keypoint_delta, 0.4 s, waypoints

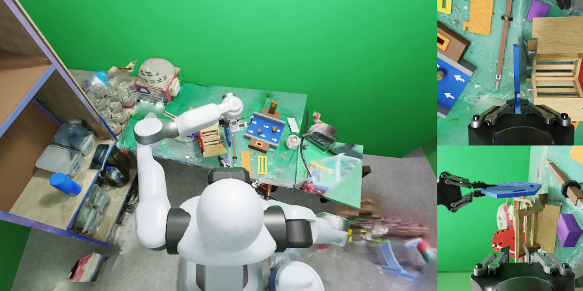R 12 1151 548, -55 1 84, -1 100 -1, 27. L 50 1099 712, -4 96 29, -97 3 -23, 8. Camera 1247, 1 88 48, 100 -1 0

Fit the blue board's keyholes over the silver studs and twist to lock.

R500500500499505499500496499 L492507499502499502487500498
